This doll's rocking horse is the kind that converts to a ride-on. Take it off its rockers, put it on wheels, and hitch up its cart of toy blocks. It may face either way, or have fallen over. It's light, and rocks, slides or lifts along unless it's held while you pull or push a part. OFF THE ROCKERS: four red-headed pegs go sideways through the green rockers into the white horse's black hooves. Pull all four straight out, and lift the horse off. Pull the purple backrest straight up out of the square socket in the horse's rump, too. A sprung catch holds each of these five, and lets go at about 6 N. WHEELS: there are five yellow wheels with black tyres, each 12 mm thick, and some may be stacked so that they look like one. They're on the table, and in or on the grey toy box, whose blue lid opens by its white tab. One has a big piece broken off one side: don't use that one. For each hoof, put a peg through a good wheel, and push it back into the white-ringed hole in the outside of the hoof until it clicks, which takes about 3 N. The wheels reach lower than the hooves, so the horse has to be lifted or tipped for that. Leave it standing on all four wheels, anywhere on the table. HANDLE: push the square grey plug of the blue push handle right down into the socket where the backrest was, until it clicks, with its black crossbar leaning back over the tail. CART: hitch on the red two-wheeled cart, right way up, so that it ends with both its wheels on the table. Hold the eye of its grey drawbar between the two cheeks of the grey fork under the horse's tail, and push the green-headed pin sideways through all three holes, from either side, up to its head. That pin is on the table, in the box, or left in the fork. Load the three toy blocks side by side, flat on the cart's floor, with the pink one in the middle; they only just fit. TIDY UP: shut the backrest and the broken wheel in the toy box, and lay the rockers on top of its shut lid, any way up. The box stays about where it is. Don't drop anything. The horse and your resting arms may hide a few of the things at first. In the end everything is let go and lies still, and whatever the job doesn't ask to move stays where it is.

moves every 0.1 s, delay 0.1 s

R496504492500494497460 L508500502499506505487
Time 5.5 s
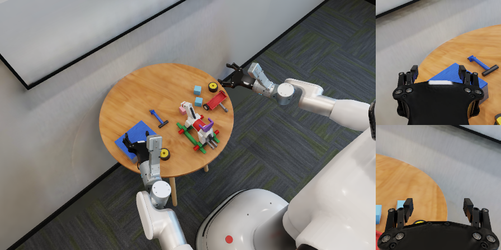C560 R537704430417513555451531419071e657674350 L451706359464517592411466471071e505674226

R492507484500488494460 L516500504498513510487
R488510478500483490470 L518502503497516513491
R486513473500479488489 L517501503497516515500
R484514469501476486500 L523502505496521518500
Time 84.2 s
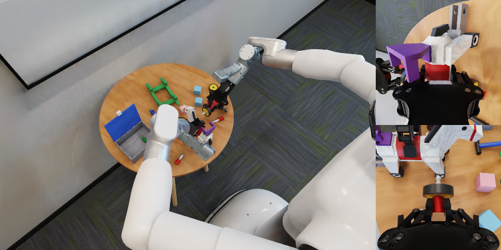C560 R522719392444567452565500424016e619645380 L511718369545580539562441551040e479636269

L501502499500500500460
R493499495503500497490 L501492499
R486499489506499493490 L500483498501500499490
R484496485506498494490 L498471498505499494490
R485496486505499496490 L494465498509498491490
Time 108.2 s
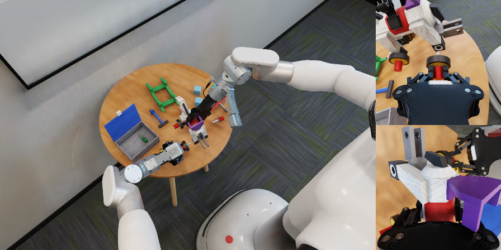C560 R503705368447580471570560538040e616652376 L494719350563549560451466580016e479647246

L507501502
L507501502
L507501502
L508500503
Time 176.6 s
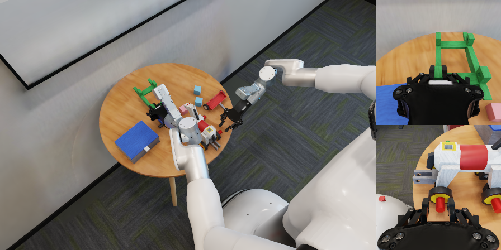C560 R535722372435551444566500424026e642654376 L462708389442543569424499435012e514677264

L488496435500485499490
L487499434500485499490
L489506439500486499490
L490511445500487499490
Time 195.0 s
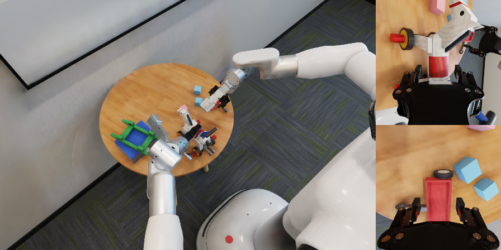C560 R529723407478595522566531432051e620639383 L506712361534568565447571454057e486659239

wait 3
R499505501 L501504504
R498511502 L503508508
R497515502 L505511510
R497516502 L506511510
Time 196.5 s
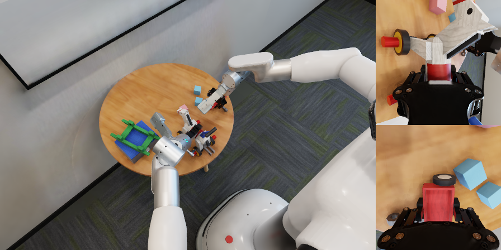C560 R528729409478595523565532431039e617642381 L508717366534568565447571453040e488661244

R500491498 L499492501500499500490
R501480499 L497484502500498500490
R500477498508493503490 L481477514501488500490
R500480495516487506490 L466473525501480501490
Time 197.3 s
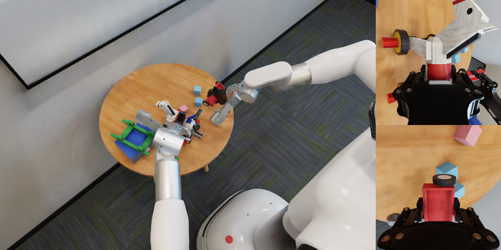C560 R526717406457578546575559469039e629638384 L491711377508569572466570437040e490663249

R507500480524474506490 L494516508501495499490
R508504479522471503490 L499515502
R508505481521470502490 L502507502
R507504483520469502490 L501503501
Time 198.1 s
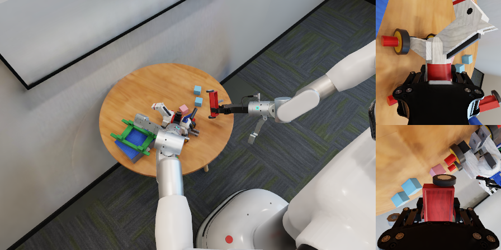C560 R527715390412540525545555571039e643634384 L488717380504568573471571436040e492665252

R506503488520470501490
R506504488520470500490
R505504487520470494490
R505505487519471489490e495484504
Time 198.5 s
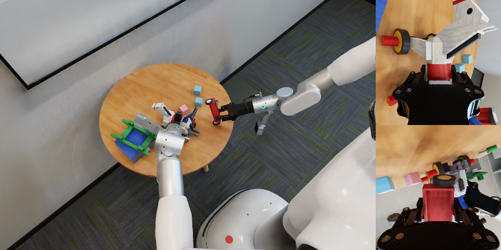C560 R529716383407537494505530595039e642630385 L488717380504568573471571436040e492665252

R503501488518472488490e494483503
R502499490518473487490
R500498488518472487490
R501499487518472487490
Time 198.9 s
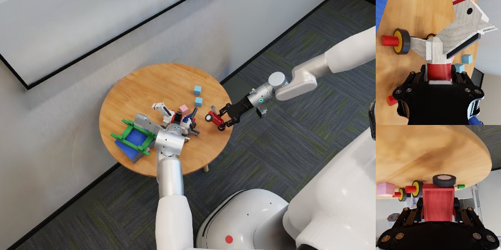C560 R531718377425559470467507594039e637622387 L488717380504568573471571436040e492665252

R502501487519472487490e475484501
R503501486519472486490e473487499
R500502485518476485490
R500505485519478484490
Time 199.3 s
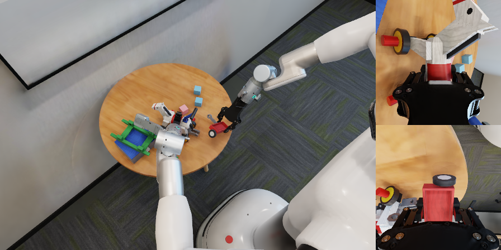C560 R533720371454581464433495574039e625615387 L488717380504568573471571436040e492665252

R502509484520480482490
R504512483521483481490e449488484
R503512484519485483490e452493481
R502511483516488485490
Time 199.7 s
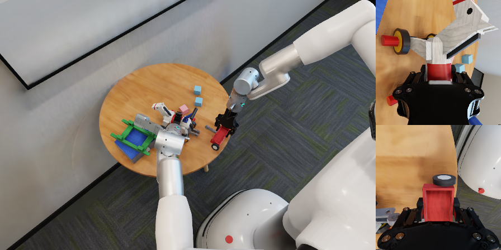C560 R534724367485597483415497552039e606608382 L488717380504568573471571436040e492665252

R499509491513491488490
R496508496509493491490
R492507503505497496490
R491507504
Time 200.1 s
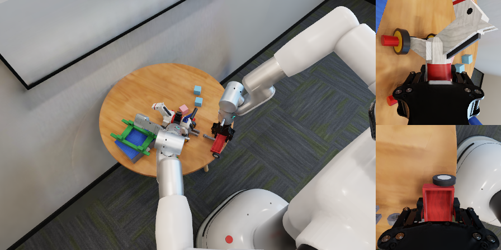C560 R532727363501600498409502542039e592607375 L488717380504568573471571436040e492665252

R497506504
R501504501
R503502500
R503502499
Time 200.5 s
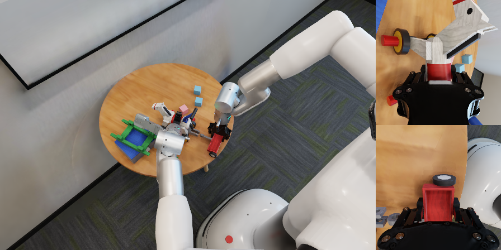C560 R530728365501600499409502541039e589609374 L488717380504568573471571436040e492665252

R503502500
R503502500
R503502500
R503502500
R503502500
R503501500
R502501500
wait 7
R500500501500500499490
R499499502500499498490
R497498504
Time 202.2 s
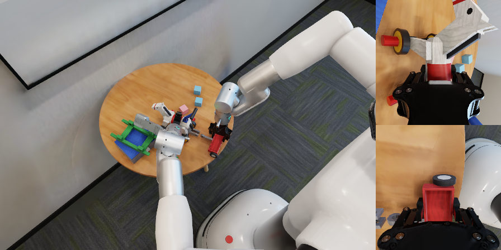C560 R531728365503600498409503541039e589609374 L488717380504568573471571436040e492665252

R496498504
R496498502
R497498500
R498499499
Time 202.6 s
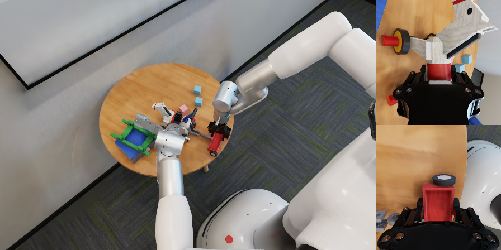C560 R530728366504600498409504541039e588609373 L488717380504568573471571436040e492665252

R498499500
R498499500
R498499500
R498499500
R498499500
R498499499
R498499499
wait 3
R498499500500500499490
R496499500
R495499500
R496500501
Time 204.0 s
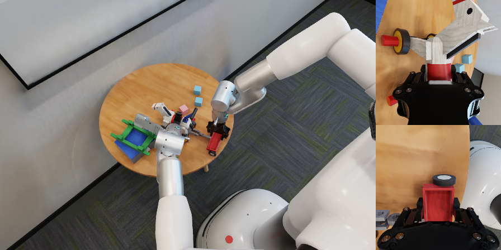C560 R529728366505600499409505541039e587609372 L488717380504568573471571436040e492665252

R496500501
R496500501
R495500502
R493500502
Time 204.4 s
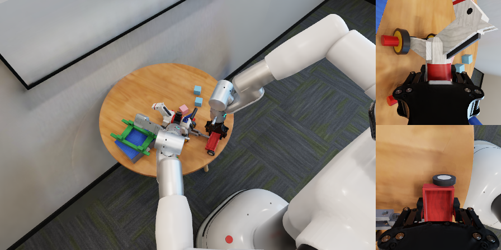C560 R527728367505600499409505541039e586610372 L488717380504568573471571436040e492665252

R495500502
R495500502e500506501
R495500502e500507500
R496501500
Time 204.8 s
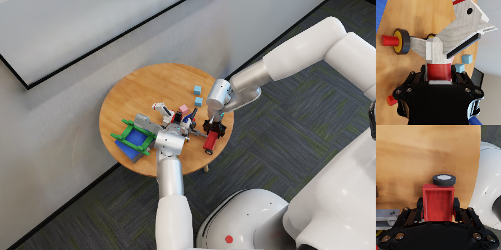C560 R525728368505600499409505540039e586611371 L488717380504568573471571436040e492665252

hold
hold
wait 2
L500500500500500500514
L500500500500500500512
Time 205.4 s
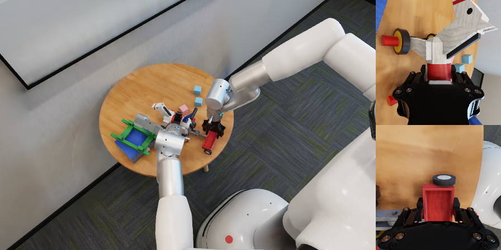C560 R525728368505600499409505541039e586612371 L488717380504568573471571436040e492665252

L500500500500500500510
hold
hold
hold
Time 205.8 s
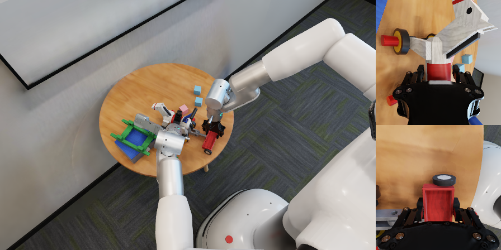C560 R525728368505600499409505541039e586612371 L488717380504568573471571436051e492665251

hold
L500493492
L499486485
L497476472500501502475
L496469462500502504475
L496479457503511518483
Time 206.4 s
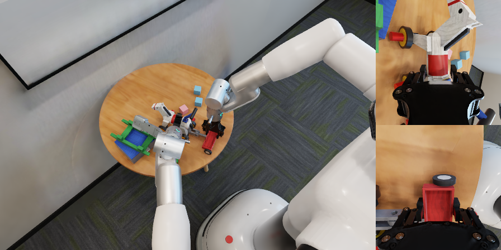C560 R525728368505600499409505541039e586612371 L489710372504568573469571436036e490663244

L498492456506520530500
L503509452505523532500
L502516452504523533500
L502521451504522533500
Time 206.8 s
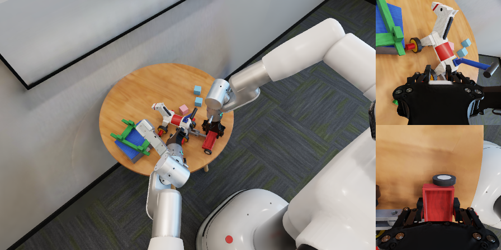C560 R525728368505600499409505541039e586612371 L487706357498560580427554458026e486654225

L502523452504522532500
L502536454503521529500
L502545458503519527500
L501546474501512519500
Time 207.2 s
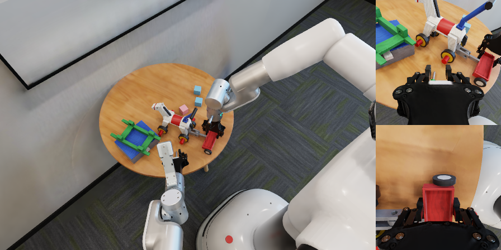C560 R525728368505600499409505541039e586612371 L488715340498550586402514490026e485645212

L501541489500507511500
L501523505501504504500
L500514510
L499504509
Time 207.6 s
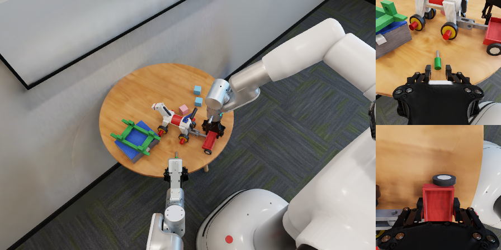C560 R525728368505600499409505541039e586612371 L488728336500550587400500500026e487648213

L499500504
hold
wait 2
L499502506
L499505511
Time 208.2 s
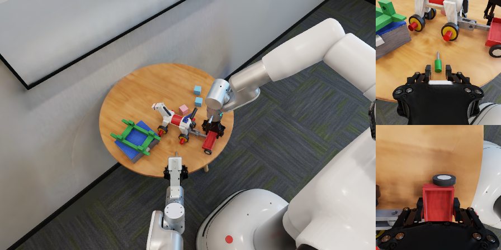C560 R525728368505600499409505541039e586612371 L488729338500549587400500500026e487650215

L500506514500499501500
L501506514
L501505512
L500504510
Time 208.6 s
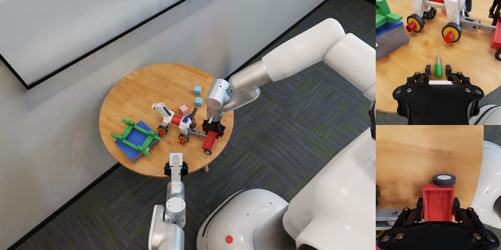C560 R525728368505600499409505541039e586612371 L488732343499550587400499499026e488654218

L500502505500500500474
L500500502500501500474
L500500500500500500486
L499500500500500500487
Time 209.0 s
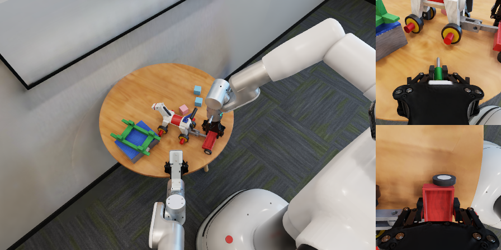C560 R525728368505600499409505541039e586612371 L488732345499550587400499500013e488655220

L500500500500500500487
L500500500500500500487
L500492500
L500483500
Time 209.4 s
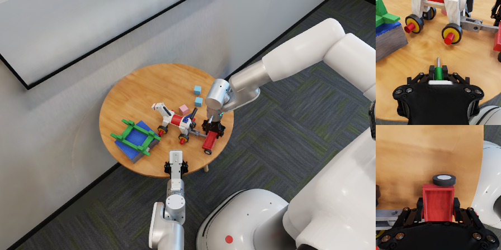C560 R525728368505600499409505541039e586612371 L488732345499550587400499500013e488655220

L499469501
L499460501501501501490
L512467509502513505490
L524479516502525508490
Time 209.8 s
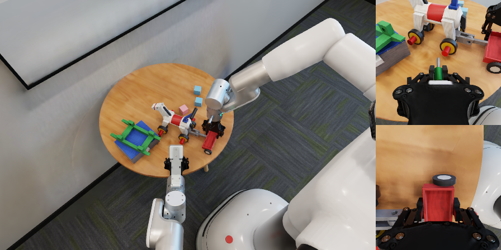C560 R525728368505600499409505541039e586612371 L490721345503550587400498504013e486650218

L525503518501525508490
L520519519502522508490
L518522521501514505490
L513516524501506502490
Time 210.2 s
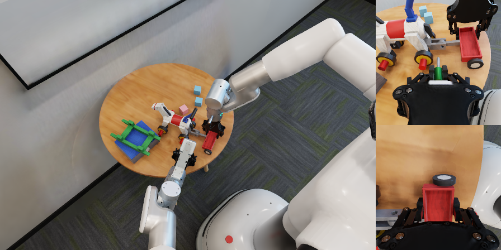C560 R525728368505600499409505541039e586612371 L500724351526550583408487537013e484652225

L510507521
L507502515
L503499508
L501499503e503504500
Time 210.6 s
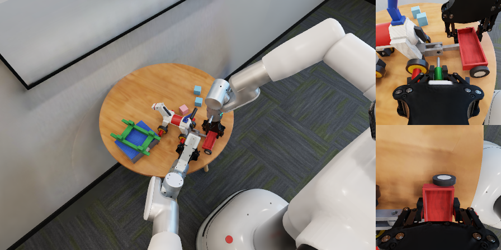C560 R525728368505600499409505541039e586612371 L503727358529549582410486540013e486657232

Le503504498
hold
L502501499
hold
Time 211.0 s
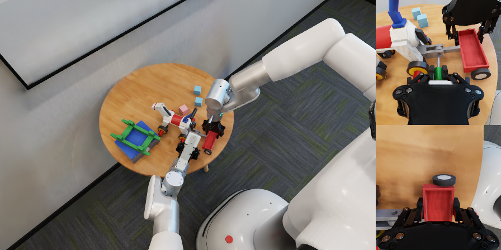C560 R525728368505600499409505541039e586612371 L503726359528549582410485540013e486658232

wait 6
L500500502
L501500504
L502500506
L501499506500499501490
L501499507
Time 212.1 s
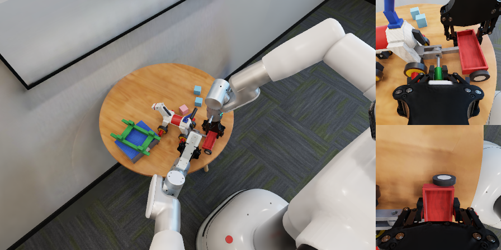C560 R525728368505600499409505541039e586612371 L504727360528549582409486540013e487658233

L503498507
L503498508
L502499508
L502500507
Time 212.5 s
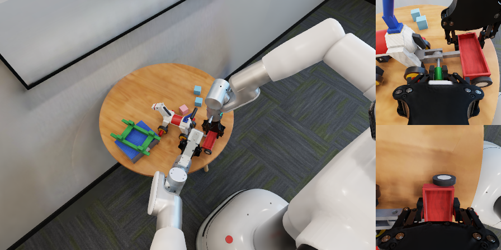C560 R525728368505600499409505541039e586612371 L505726362528549582409485539013e487659235

L502500507
L502500507
L502500506
L502500507
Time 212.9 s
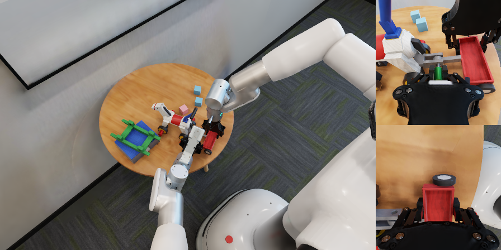C560 R525728368505600499409505541039e586612371 L506726365528549582409485539013e488660237

L502500507
L501500505
L500500503
hold
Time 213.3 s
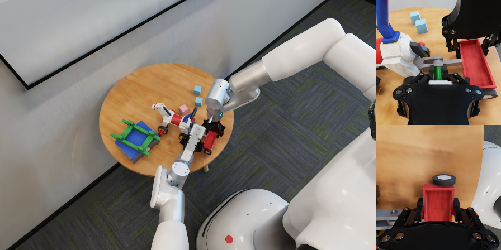C560 R525728368505600499409505541039e586612371 L507726367528549582409485539013e488661238

L500500500
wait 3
R500499499500500500514 L500500500500500500514
R500500499500500500512 L500500500500500500507
R500500500500500500509 L500500500500500500505
R500500502
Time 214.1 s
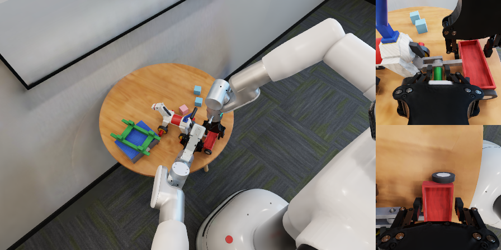C560 R525728367505600498409505540048e586612371 L507727367528549582409485539021e488661238

R500500503
R500500503
R500500503
R499490503 L497494492
R499480503 L494489483
R495477514499510503495 L482482472501496499500
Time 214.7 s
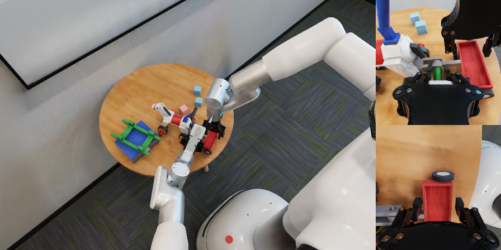C560 R525726367505600498409505540049e586611372 L507725365528549583409485539021e487659236

R493481524498520506495 L474476466502492497500
R492492536498530509500 L465471463503488496500
R491500540497535511500 L461469462504486496500
R494506542496536511500 L460468461504485496500
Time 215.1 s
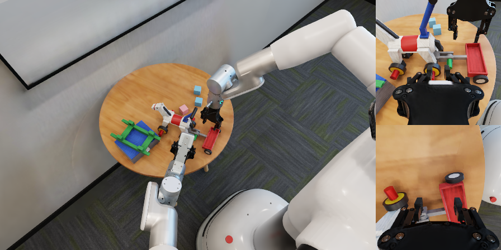C560 R521720377493600495426498567045e593610376 L495713353519544588404488526021e485650222

R494507541495537511500 L460469461503485495500
R494507541495537511500 L462470462503485495500
R494507541495536511500 L462471464503486496500
R495507538495535511500 L471477470502489497500
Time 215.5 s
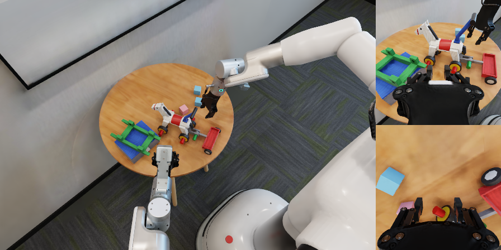C560 R517721393474596498471494595045e604620382 L479699339502537593400496504021e484636208

R496507536496533510500 L476482476502491498500
R498507527496525507500 L484487482502494498500
R500506520497518505500 L486490485501495499500
R500504517498515504500 L492495492
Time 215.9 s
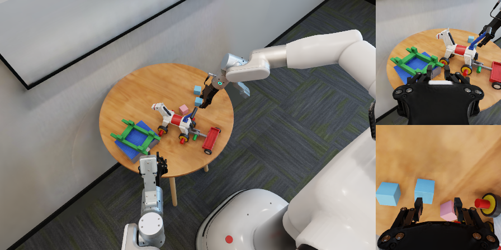C560 R514723406462592507512498599045e610629383 L470692331492534594400500491021e485626202

R500504516498514504500 L498499497
R501503509499508502500
R502503504
R502501502
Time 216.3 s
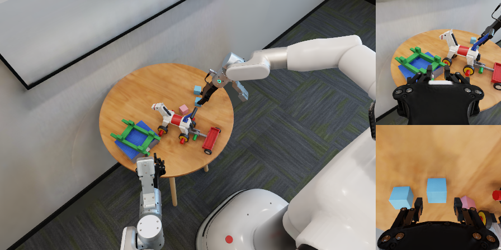C560 R514724411459590511527501596045e612632383 L468691330490534594401500490021e485624201

R502501501
R502501500
R502501500
R502501501
R502501501
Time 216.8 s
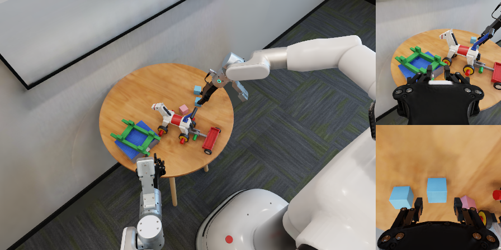C560 R514724411459590511527501596045e612632383 L468691330490534594401500490021e485624201

R502501501
R502502501
R502501501
R502501501
R502501501
R502501501
R502501501
R502501501
R502501501
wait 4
R498506500
R495511501500502500500
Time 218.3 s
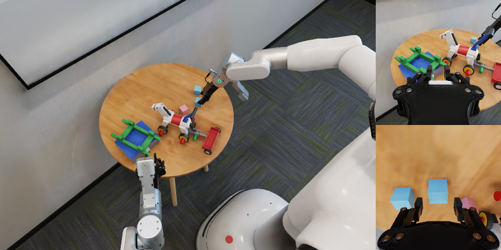C560 R514724411459591511527501596045e611633383 L468691330490534594401500490021e485624201

R493514500
R493514500
R495511501
R497510501
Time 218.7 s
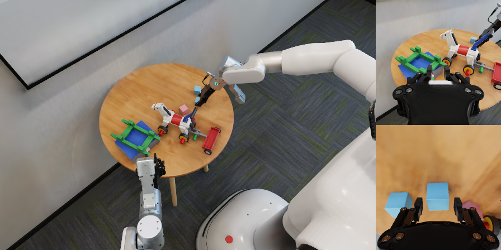C560 R512729412459590512529501596045e608635381 L468691330490534594401500490021e485624201

R498506500500500500460
R499503499500500500460
R499500500500500500468
R499500500500500500473
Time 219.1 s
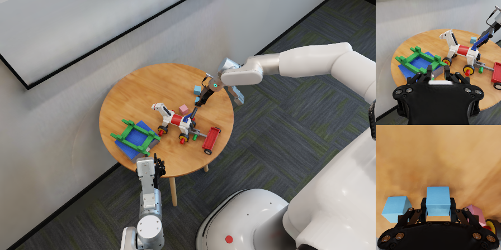C560 R511731412459591512529501596028e606636380 L468691330490534594401500490021e485624201

R499500500500500500473
R499500499500500500473
R499490499
R499481500
R498466498500499501490
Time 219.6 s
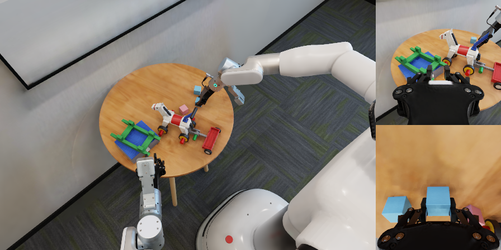C560 R511729411460591511530501596028e607635380 L468691330490534594401500490021e485624201

R499456494501498501490
R501458473501500501490
R504465454500502501490
R506479438499502501490
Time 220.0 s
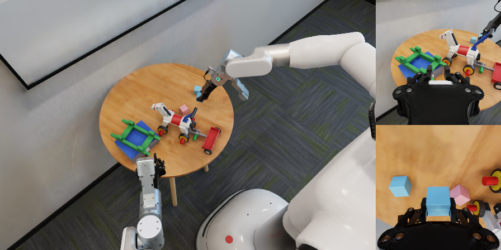C560 R513715405460591513531500595028e613631384 L468691330490534594401500490021e485624201

R507489437500503501490
R508495434499503501490
R508497434499503501490
R508502437499503500490
